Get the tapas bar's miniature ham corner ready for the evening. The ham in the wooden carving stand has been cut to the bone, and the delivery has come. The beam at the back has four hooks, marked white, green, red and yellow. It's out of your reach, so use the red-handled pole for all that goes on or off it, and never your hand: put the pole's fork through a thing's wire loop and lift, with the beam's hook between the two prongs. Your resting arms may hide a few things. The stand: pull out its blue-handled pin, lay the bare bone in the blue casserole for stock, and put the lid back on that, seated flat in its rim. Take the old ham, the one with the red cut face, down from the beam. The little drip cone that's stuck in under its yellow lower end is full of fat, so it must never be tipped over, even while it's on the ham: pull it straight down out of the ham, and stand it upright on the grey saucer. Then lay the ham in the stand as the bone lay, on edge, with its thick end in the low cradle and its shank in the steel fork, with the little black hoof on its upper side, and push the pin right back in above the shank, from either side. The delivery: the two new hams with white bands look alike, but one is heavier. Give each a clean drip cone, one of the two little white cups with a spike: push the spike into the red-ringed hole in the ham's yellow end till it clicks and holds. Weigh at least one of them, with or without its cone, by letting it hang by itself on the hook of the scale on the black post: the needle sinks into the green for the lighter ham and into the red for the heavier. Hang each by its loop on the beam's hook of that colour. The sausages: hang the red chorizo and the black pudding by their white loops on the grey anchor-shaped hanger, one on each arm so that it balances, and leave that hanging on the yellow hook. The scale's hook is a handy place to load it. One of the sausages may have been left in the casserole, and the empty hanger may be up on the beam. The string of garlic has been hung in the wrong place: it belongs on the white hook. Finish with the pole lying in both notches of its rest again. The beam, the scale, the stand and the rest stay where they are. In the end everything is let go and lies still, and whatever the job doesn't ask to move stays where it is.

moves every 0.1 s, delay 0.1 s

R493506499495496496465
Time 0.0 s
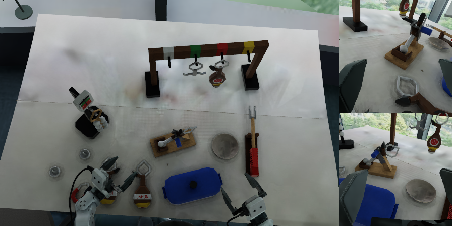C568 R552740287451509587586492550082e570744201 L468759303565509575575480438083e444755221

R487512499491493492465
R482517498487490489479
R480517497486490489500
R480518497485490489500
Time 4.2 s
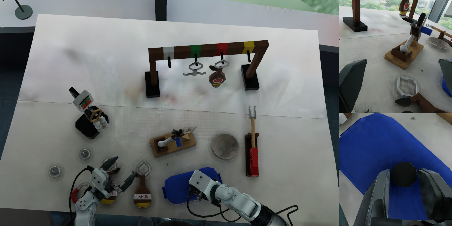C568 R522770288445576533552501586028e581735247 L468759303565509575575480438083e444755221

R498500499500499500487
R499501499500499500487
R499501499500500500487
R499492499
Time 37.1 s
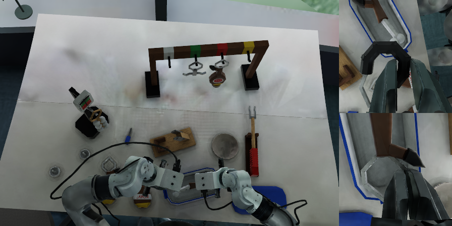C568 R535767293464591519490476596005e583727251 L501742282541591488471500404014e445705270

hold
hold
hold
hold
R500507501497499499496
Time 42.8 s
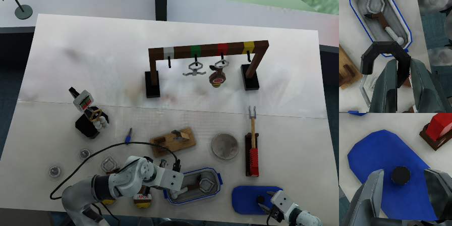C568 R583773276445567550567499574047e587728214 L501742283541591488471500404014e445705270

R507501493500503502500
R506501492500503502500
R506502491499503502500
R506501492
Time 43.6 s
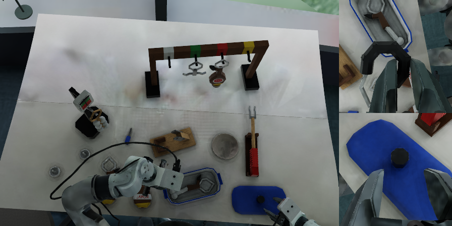C568 R588774272447565555571499570047e586729212 L501742283541591488471500404014e445705270

R501500497
R500500497
R500500497
R500500497
R500500498
hold
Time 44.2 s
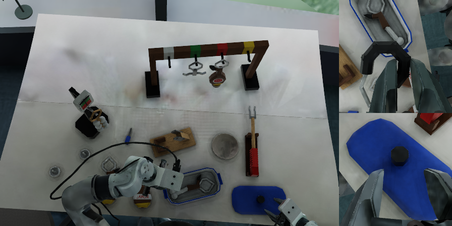C568 R588774272447565555572499569047e586729211 L501742283541591488471500404014e445705270

hold
hold
R494505504
R487510509
R484515510
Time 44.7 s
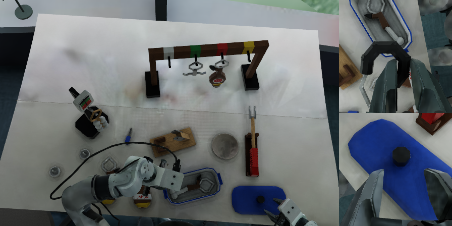C568 R587774272447565555572500570047e586729211 L501742283541591488471500404014e445705270

R486516510
R488516508
R489515508
R492511504
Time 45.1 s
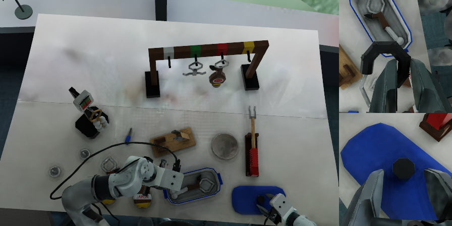C568 R582778276447564555572500570047e585732213 L501742283541591488471500404014e445705270

R496506501
R498504499500499500463
R498503499500499500463
R499503500500499500478
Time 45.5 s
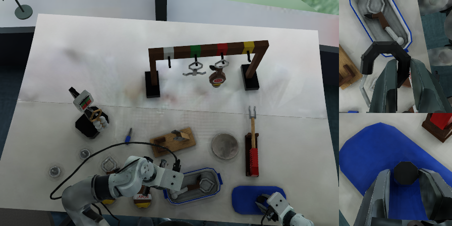C568 R581780277447564555572501570028e585733214 L501742283541591488471500404014e445705270

R499502500499499500487
R499502500499500500487
R499502499499500500487
R499494499
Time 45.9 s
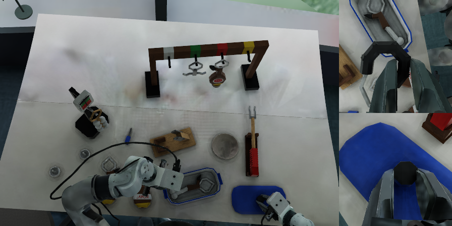C568 R581780277446564555571500570024e585733214 L501742283541591488471500404014e445705270

R499486499
R499480500
R499477503
R499480507504500501490
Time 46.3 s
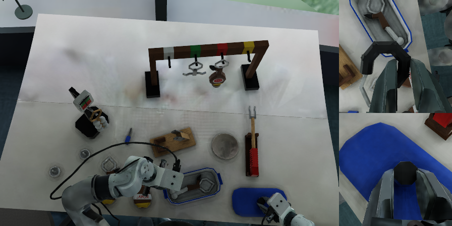C568 R581778276447567552572503570024e586731213 L501742283541591488471500404014e445705270

R500487506504500501490
R500492505503500500490
R500493505
R500494504
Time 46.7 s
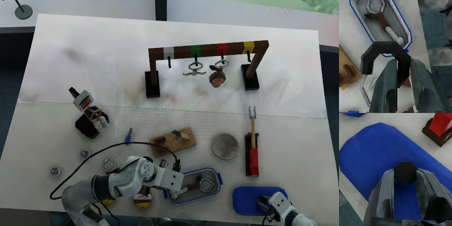C568 R581775276447566553572502570024e586729212 L501742283541591488471500404014e445705270

R501494504
R500495504
R500496503
R500498502
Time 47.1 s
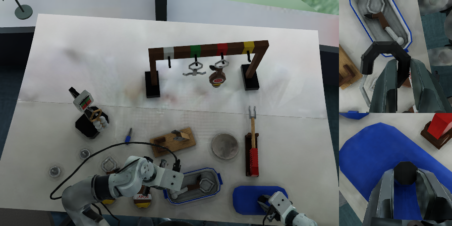C568 R581774277447565554572501570024e586729212 L501742283541591488471500404014e445705270

hold
hold
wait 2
R490493499500500505490
R480486499499500509490
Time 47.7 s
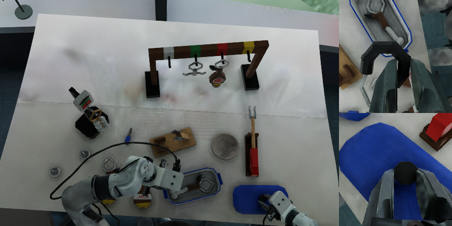C568 R581774277446565554571501570024e586729212 L501742283541591488471500404014e445705270

R464476500498500514490
R453471500497500517490
R451474502498498515490
R455480504498497512490
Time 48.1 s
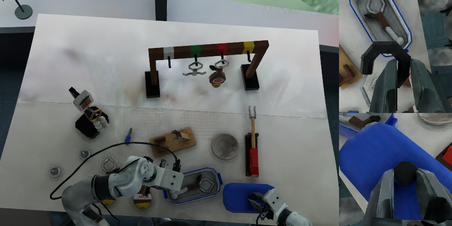C568 R569766278437556553570513570024e586727210 L501742283541591488471500404014e445705270

R458485505498497510490
R473492502498498507490
R472498503498496504490
R468501507498495502490
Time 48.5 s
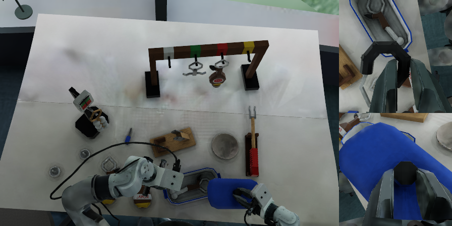C568 R556760281430549552567520572024e587727212 L501742283541591488471500404014e445705270

R459501509498493503490
R473504503497496502490
R473507503498496499490
R469508507500494495490
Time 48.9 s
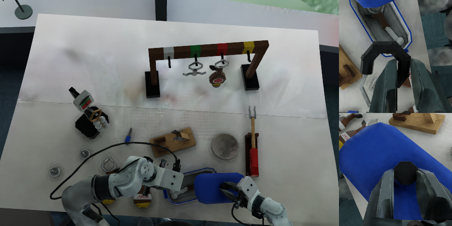C568 R546759285426548547562521576024e587730219 L501742283541591488471500404014e445705270

R460507510502492494490
R462509503501492490490
R466509498501493487490
R471507496501494487490
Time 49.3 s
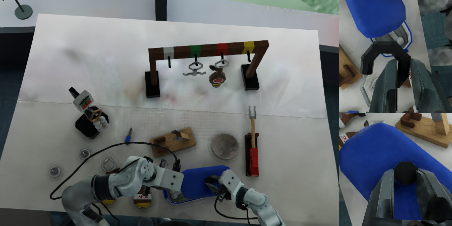C568 R533759290426552543556512582024e587732228 L501742283541591488471500404014e445705270

R482506495500497492490
R485508494499498494490
R486508496500498493490
R484506497501496493490
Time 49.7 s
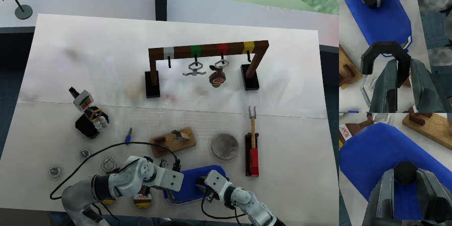C568 R526761289431560540554505584024e586733235 L501742283541591488471500404014e445705270

R488506496501497494490
R493508496500498497490
R495509498
R497509500
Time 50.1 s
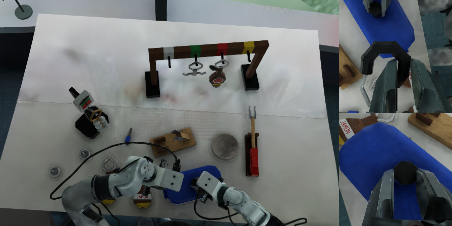C568 R523763288433564538551502586024e585734239 L501742283541591488471500404014e445705270

R498509502
R499508502
R498505501
R498502501
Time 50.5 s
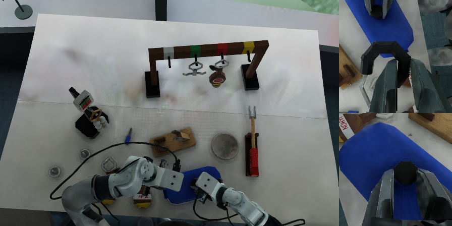C568 R523766288434564539552502585024e584735238 L501742283541591488471500404014e445705270

R497501500
R497500500
R498500500
R498500501
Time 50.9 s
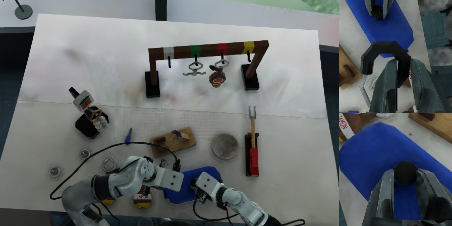C568 R523766288434564539552502586024e584735238 L501742283541591488471500404014e445705270

hold
hold
hold
hold
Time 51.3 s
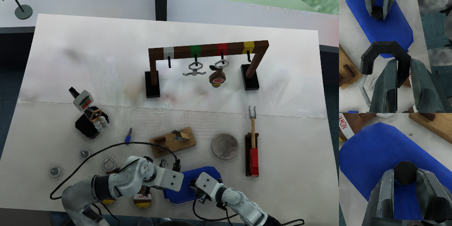C568 R522766288434564539551502586024e584736238 L501742283541591488471500404014e445705270

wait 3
R500504499500500499490
R500507498
R500508497500501498490
R500508497
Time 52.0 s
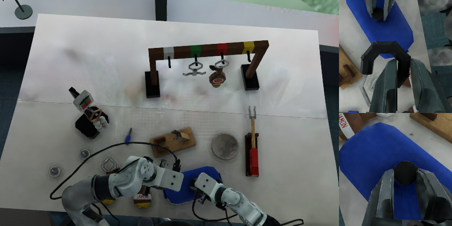C568 R522767288434564538551501586024e584736238 L501742283541591488471500404014e445705270

R501506498
R503504499
R502502501
R501503503
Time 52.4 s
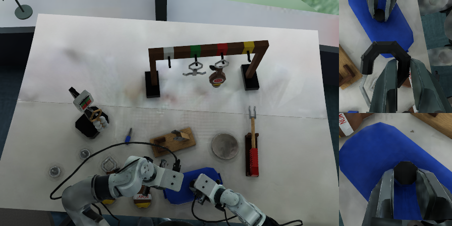C568 R522769288434565539552500586024e584737238 L501742283541591488471500404014e445705270

R499503500
R498503497
R501504497
R502505497
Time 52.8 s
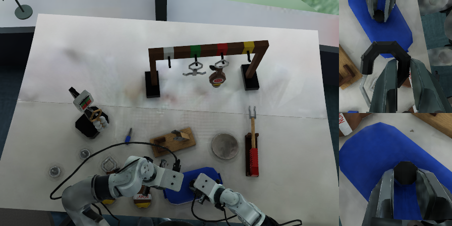C568 R522769288434565539552501586024e583737238 L501742283541591488471500404014e445705270

R502503498
R503503499
R503503499
R503503499
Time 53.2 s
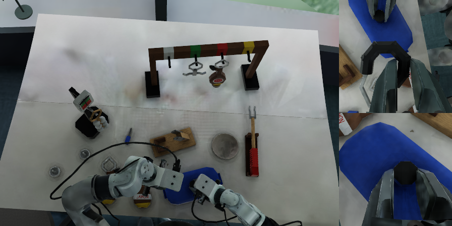C568 R522770288434564539551500586024e583737237 L501742283541591488471500404014e445705270

R503503498
R503503499
R502503499
R502503499
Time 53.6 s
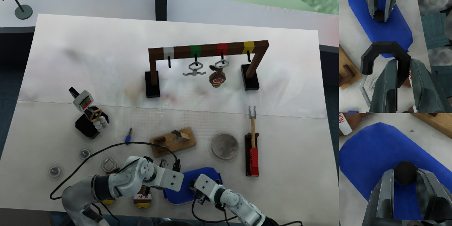C568 R522770288434564540551500586024e584737237 L501742283541591488471500404014e445705270

R502503499
R501503498
R502503499
R501502499500500499522
R501502499499500500522
R499500500500499501515
R499498501
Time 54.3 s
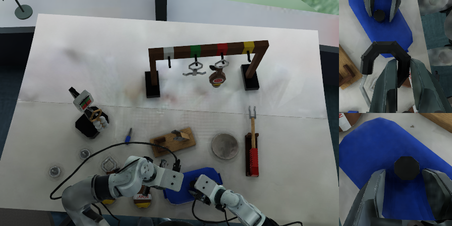C568 R523771287435565539552501585044e584737237 L501742283541591488471500404014e445705270

R499498500
hold
hold
R506490495
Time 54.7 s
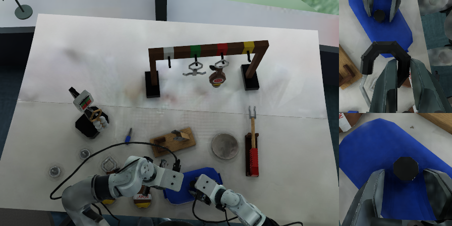C568 R523771288434565539552501586045e584736236 L501742283541591488471500404014e445705270

R514481491
R522476492503503502500
R524474496505506504500
R527481507509512506500
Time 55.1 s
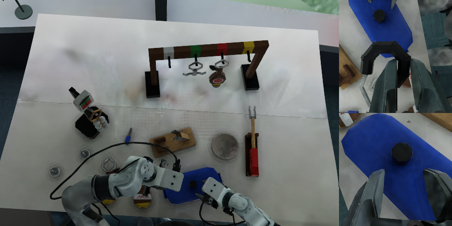C568 R530767284437566541554500584045e587732231 L501742283541591488471500404014e445705270

R527486516512517507500
R529492521513520507500
R533494523513521505500
R534495523513521504500
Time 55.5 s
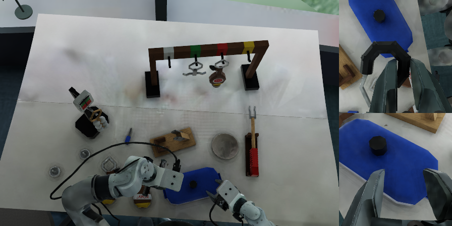C568 R539764287441556559570498572045e587731219 L501742283541591488471500404014e445705270

R535497521512521504500
R536499519511521504500
R536500518511521505500
R536500517510521505500
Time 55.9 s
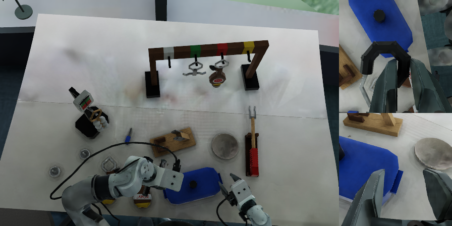C568 R551764293457543579586494551045e583736212 L501742283541591488471500404014e445705270

R537500516510521504500
R537501515509521504500
R535501515509521504500
R524500510506514503500
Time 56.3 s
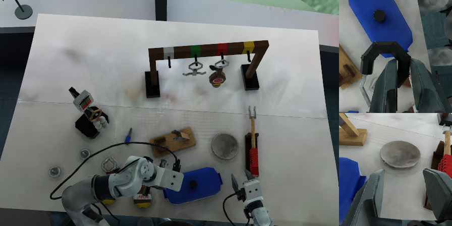C568 R563765299476531592596495526045e578742210 L501742283541591488471500404014e445705270

R521501508505512502500
R520500507505511502500
R520500508506512503500
R517500506505510502500
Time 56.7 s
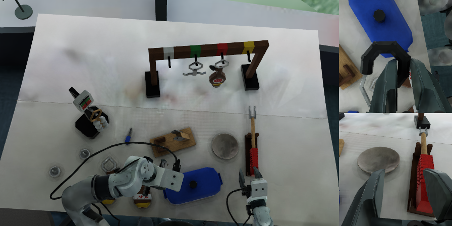C568 R571765302490524597599497511045e575746210 L501742283541591488471500404014e445705270

R514500504503508501500
R511500503502506501500
R510500503503506501500
R509500503503506501500
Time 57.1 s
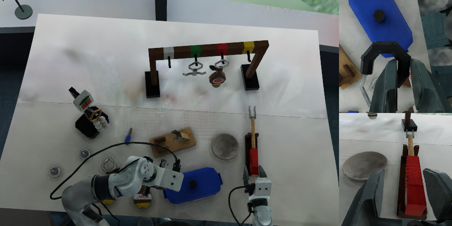C568 R575765303498520598600499502045e573749211 L501742283541591488471500404014e445705270

R509500503503506501500
R509499503502505501500
R506500502501503501500
R504499500
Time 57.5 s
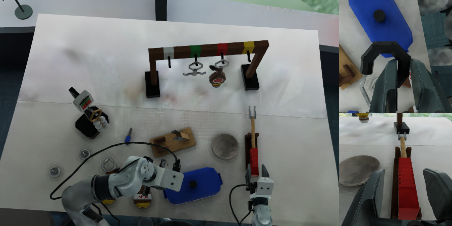C568 R578765305504518598600500496045e571750212 L501742283541591488471500404014e445705270

R501499500
hold
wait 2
R501507506501501500500
R502515512501502500500
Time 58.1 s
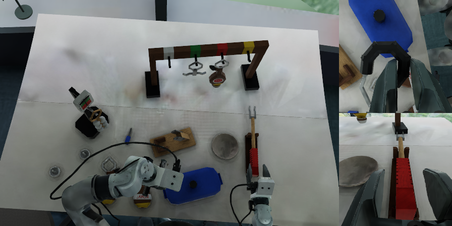C568 R579765305505517598600500495045e571751213 L501742283541591488471500404014e445705270

R502521514
R501524512499501500500
R500521509
R499519508
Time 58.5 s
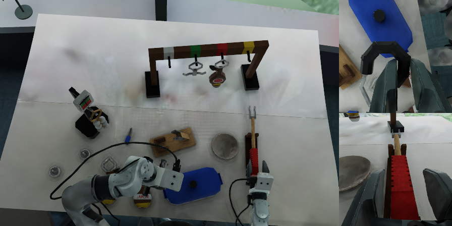C568 R580771310509516598600501491045e569754218 L501742283541591488471500404014e445705270

R498512504
R497507502
R496503500499498499460
R496502500499498500460
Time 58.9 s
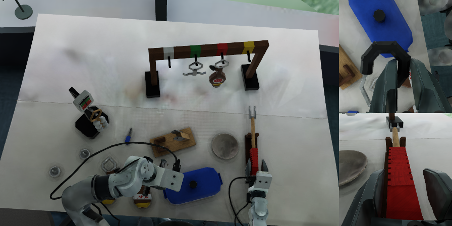C568 R581775311509516598600501491037e568755221 L501742283541591488471500404014e445705270

R496501501500499500471
R498501500500500500479
R498501500500500500479
R498501500499500500479
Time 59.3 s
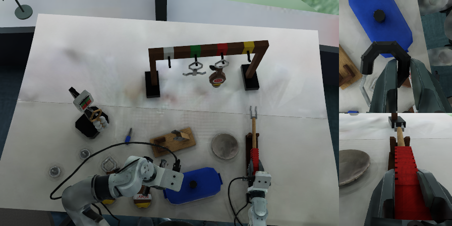C568 R580775311508516598600501492022e568755221 L501742283541591488471500404014e445705270

R498491500
R498482500
R499475500
R501470501
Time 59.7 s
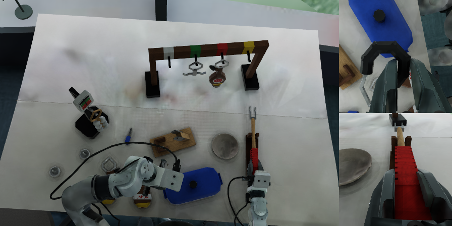C568 R579773311508520598600500492022e569754220 L501742283541591488471500404014e445705270

R501476502504500500490
R501485501503500500490
R502492501
R502492501
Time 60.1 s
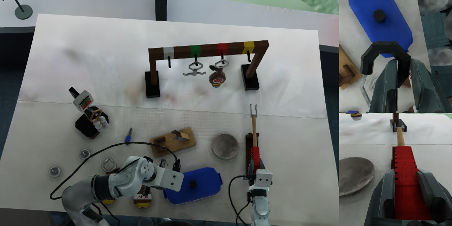C568 R579768311507519598600500493022e571753219 L501742283541591488471500404014e445705270

R503492501503500500490
R503492501503500500490
R502493501
R501496501
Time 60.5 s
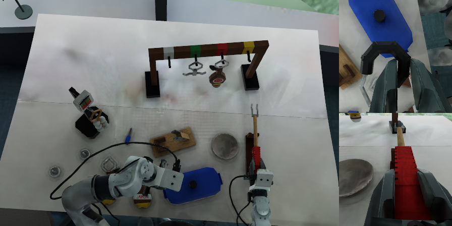C568 R580767311508518598600500492022e571753219 L501742283541591488471500404014e445705270

R500497500
R500498500
hold
hold
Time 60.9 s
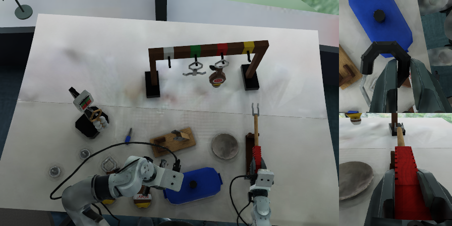C568 R580766311508517598600500492022e571752219 L501742283541591488471500404014e445705270

hold
R491494500
R481488501500499500490
R465478501500497500490
R455474501499495500490
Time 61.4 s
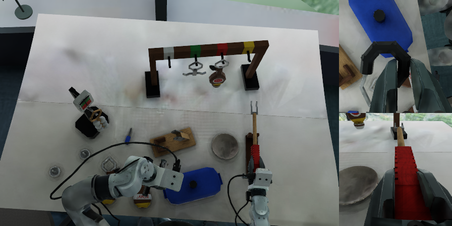C568 R576763312507516598600500493022e571752219 L501742283541591488471500404014e445705270

R448469501499494500490
R446468501499494500490
R445469500499494500490
R446470499498494500490
